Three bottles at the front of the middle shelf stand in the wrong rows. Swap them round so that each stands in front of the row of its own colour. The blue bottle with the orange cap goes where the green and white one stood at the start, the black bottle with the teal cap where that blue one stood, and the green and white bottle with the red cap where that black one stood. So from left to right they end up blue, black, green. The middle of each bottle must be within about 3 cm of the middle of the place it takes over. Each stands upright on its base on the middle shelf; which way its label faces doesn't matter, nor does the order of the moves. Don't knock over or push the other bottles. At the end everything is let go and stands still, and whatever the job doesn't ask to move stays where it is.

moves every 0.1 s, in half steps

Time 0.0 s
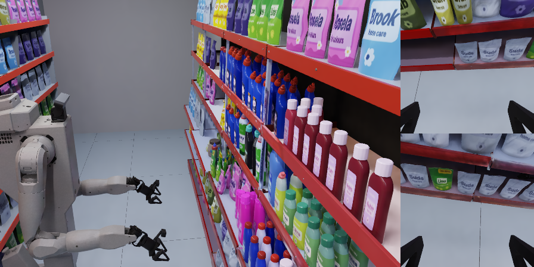C520 R459813627576565508522486403090e311778607 L437810764576562520514514402089e289778734 E500522

B505499500
L506492503 B510497499
L506490503 B514496499
L504492501 B518495499
L502496500 B519494499
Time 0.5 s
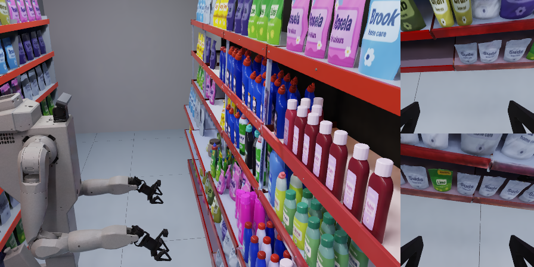C520 R462813627576565508522486403090e314778607 L440810764576562520514514402089e292778734 E500522

B519493499
B519493499
B519493499
B519493499
B519494499
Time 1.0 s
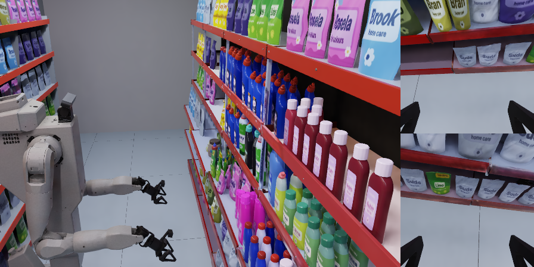C520 R468813626576565508521486403090e320778606 L446810764576562520514514402089e298778733 E500522

B519494499
B519494498
B519493498
B519493498
B519493499
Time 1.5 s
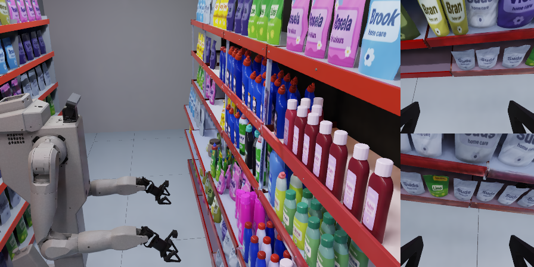C520 R475813625576565507521486403090e326778605 L453810762576562520514514402089e305778733 E500522

B519493499
B519493499
B519493499
B519494499
B519494499
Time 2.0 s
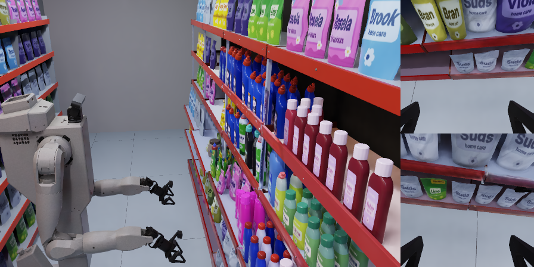C520 R481813624576565507521486403090e333778604 L460810761576562520513514402089e311778732 E500522

B519494498
B519493498
B519493498
B519493499
B519493499
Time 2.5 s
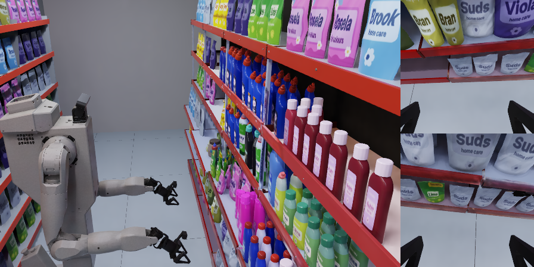C520 R487813623576565507520486403090e339778604 L466810760576562519513514402089e318778732 E500522

B519493499
B519493499
B519494499
B519494498
B519494499
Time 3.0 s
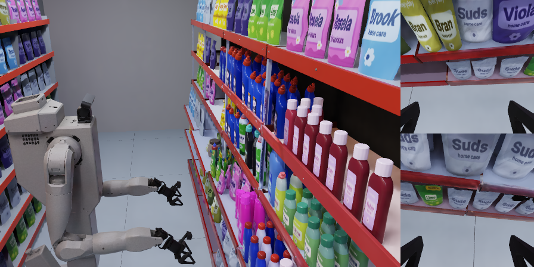C520 R493813622576565507520486403090e345778603 L473810759576562519513514402089e324778731 E500522

B519493499
B519493498
B519493498
B519493499
B519494499
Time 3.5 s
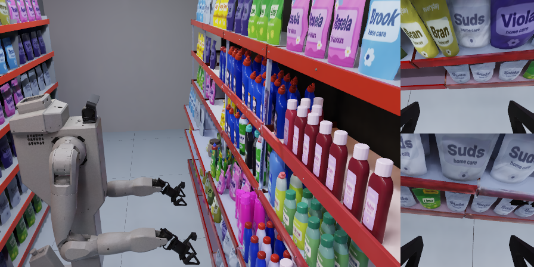C520 R499813620576565506520486403090e351778602 L479810758576562519512514402089e331778730 E500522

B519494499
B519494499
B519493498
B519493498
B519493498
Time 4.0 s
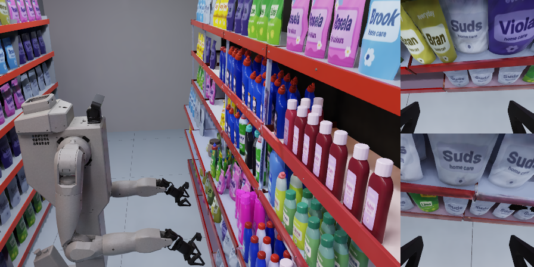C520 R505813619576565506519486403090e357778602 L486810757576562518512514402089e337778729 E500522

B519493499
B519493499
B519493499
B519494499
B519494499
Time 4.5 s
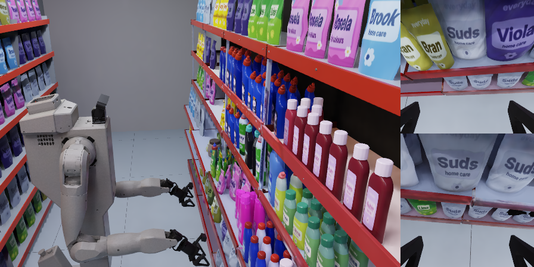C520 R511813618576565506519486403090e363778601 L492810755576562518512514402089e344778729 E500522

B519494499
B519493498
B519493498
B519493499
B519493499
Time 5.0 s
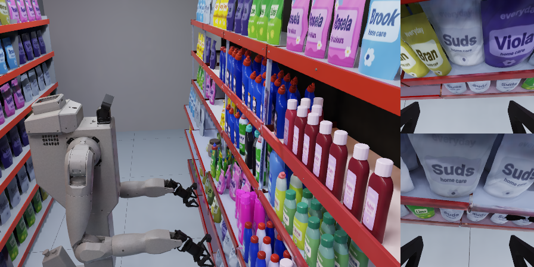C520 R517813616576565506519486403090e369778600 L499810754576562518511514402089e350778728 E500522

B519493499
B519493498
B519494498
B519494499
B519494499
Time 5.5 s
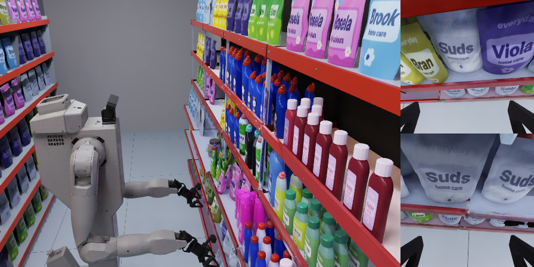C520 R523813615576565505519486403090e374778599 L505810753576562518511514402089e356778727 E500522

B514495499
B510496499
B505497499
hold
hold
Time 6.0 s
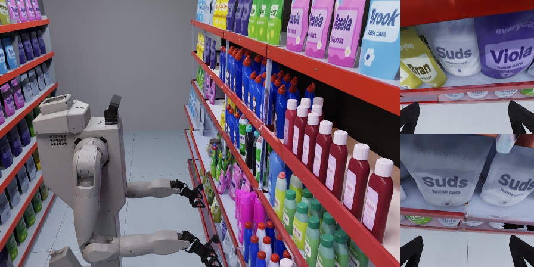C520 R526813614576565505518486403090e377778599 L508810752576562518511514402089e359778727 E500522

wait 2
R505474509503502496500 L506474497503500496500
R510450517503502492500 L513450492503502492500
R516416532508502487500 L522414487506502487500
R521394537508504483500 L529392484508504483500
R524382542511506481495 L531382482509504479494
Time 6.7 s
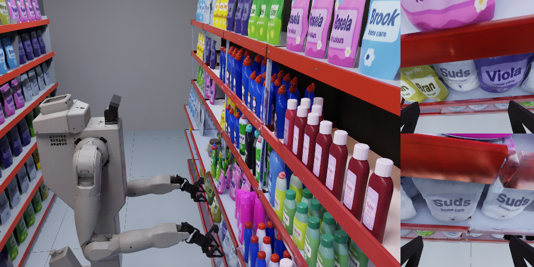C520 R529797620582557506515489402088e378779603 L513794749582554518510517402088e361778727 E500522

R526380542511506481495 L530382484509504479494
R524382542510506483500 L530386488509502481494
R523384541510504483500 L530384486509502481500
R524384542511504481500 L530382486509502481500
R524384542511504481500 L529382484509504481500
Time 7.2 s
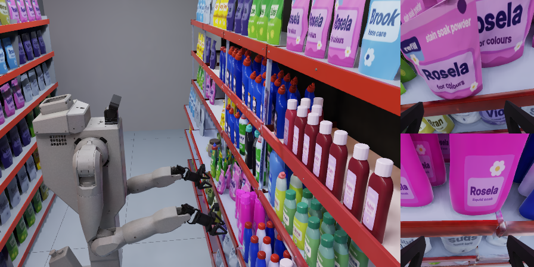C520 R535769629590544506509495401084e384778614 L520766744590539519511522403081e368778728 E500522

R522384543510504483494e540494532 L528384486509502481495
R522382543508506483494e545494526 L530384486511502481495
R524380542509504481494 L530382484509502481495
R525380536509504481500 L529380484509504481500
R523380540510504483500 L528380486509502481500
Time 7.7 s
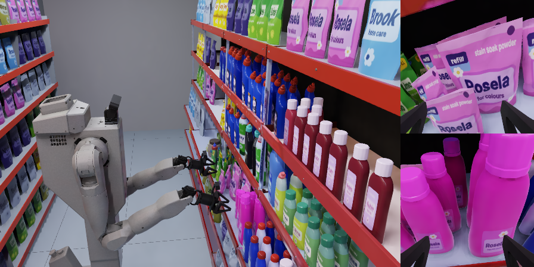C520 R540742638595529504504501400076e394776622 L527738740596523518512527404074e379776731 E500522

R522380543510504483500 L528382488511502481500
R522378545511504481500e562482521 L528382486509504481494
R523380541511506481500e567480509 L528380486509504481494e566482501
R525378538509504481494 L528380486509502481494e569480497
R527378526507508481494 L529380480507502481500
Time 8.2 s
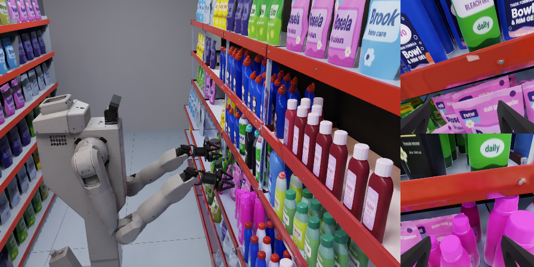C520 R545713648599515502500509400071e408772629 L535710737598506517515532407066e394772733 E500522

R523376538509504479494e569470524 L530380476507504481500
R522378547511502481500e573468514 L529380482509504481500
R523380541509502481500 L528380484509504479495
R524378530509506481500 L529382482509504481495
R521378535509506481500e576454519 L528384484509502481495e573460498
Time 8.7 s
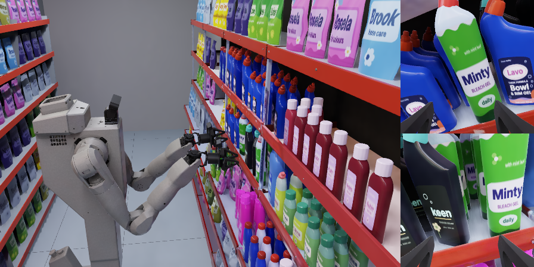C520 R550685657600500497497517401066e425763636 L542682731598489514517536408060e411764735 E500522

R520378545511504481500e580450509 L528382484509502481500e573458496
R523376541507502481494 L527382481507504481496
R525376526507506481494 L527382478507504481500
R519398525508506485495 L523400483506502483500
R512418530508502487500e552456503 L518422486506502487500
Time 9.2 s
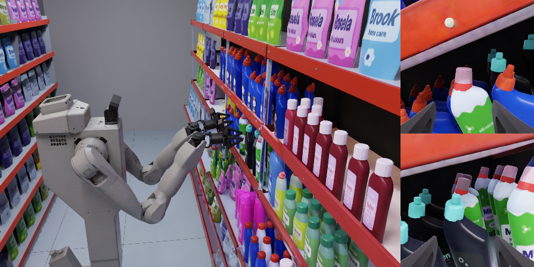C520 R555659666599486493497524403059e440751641 L548654728596473510521539410056e427754735 E500522

R503454521503500492500e534476487 L509458493503502494500
R504486503 L505488497
R504502482 L504506499
R503506494 L504506499
L502506498
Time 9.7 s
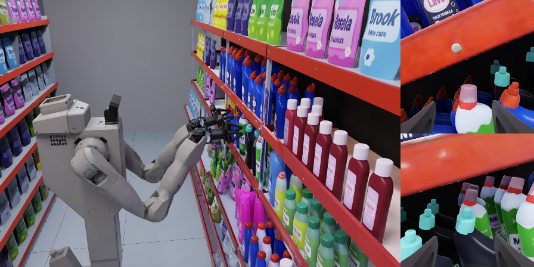C520 R556654667598483494498525403059e444749640 L548650727595470510521539411056e430751735 E500522

hold
hold
hold
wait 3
R522500501
R544502502
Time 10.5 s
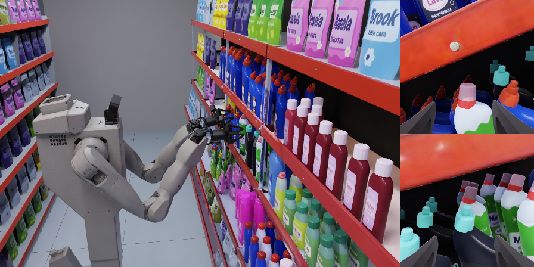C520 R558657668599484493497525403059e444748639 L549651727595471510521539411056e430751735 E500522

R558500502 L529498508
R559490498e542470475 L558498516
R539488497e534476472 L550498515
R538488491 L547486511
R540492491 L555486510
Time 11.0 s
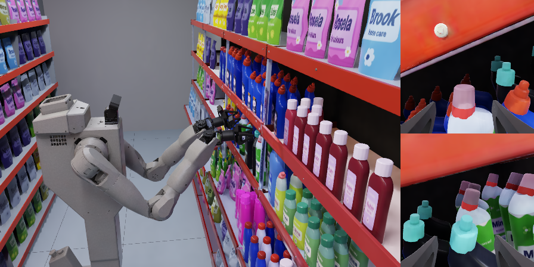C520 R569657667598484493497524403059e451744635 L558653729596472510521540411056e433748735 E500522

R540496500 L561494510
R535494499 L547498509
R535494495e525478481 L537498507
R527496496e521482477 L526498504
R519494493 L518498502
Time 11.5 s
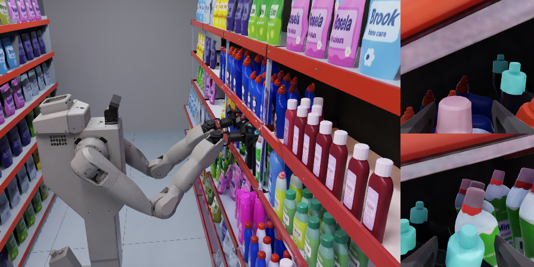C520 R579658667599484494498524403059e455740633 L571654731596473509520540411056e439743734 E500522

R509492495502500498460 L506494503500498498460
R502492500502500498460 L502494502500498498460
R498490500502500500460 L499498504500498500460
R499496504502498500466 L501502504500498500470
R499496506502498500467 L499500504500498498472
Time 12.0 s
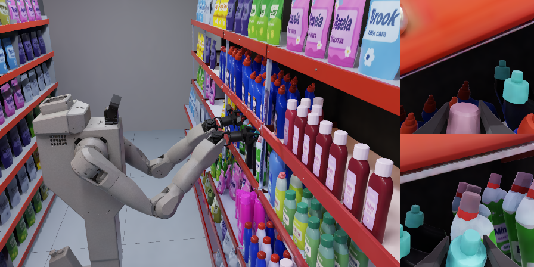C520 R579657666598483493497524403035e456739632 L571652730595471510521540411029e440742733 E500522

R499496504502498500467 L500500502500498500472
R499496504 L500500502500500500472
R497486504 L498492502
R498474502 L494482501500500498490
R496474499500500498490 L490480501501500496490
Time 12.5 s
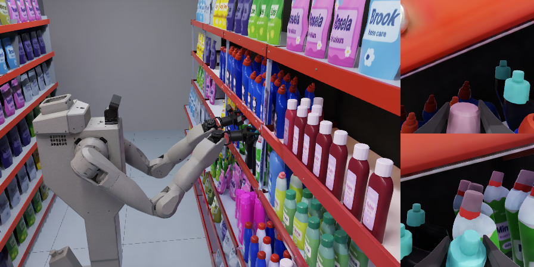C520 R580658667599485494497524403034e456738632 L571652731595471510521540411028e440742733 E500522

R494474497 L486486500501500496490
R493474495501502492490e508494485 L482488501501500494490
R493470493501500492490e511494481 L480484501501500494490
R493468491499500490490 L480484501501500494490
R494468487499502492490 L486488500
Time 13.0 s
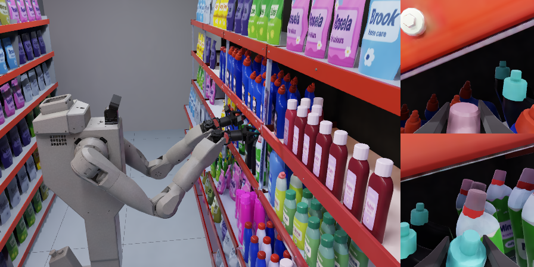C520 R579658668599486494498525403034e457738631 L568652730595469510522539411028e438744733 E500522

R493468489499504492490 L492490501
R493470493501502492490 L496490501
R493468493501502492490 L496490501
R493468493499502492490 L496492501
R493470491499502492490 L496492501
R495474495501500494490 L498492502
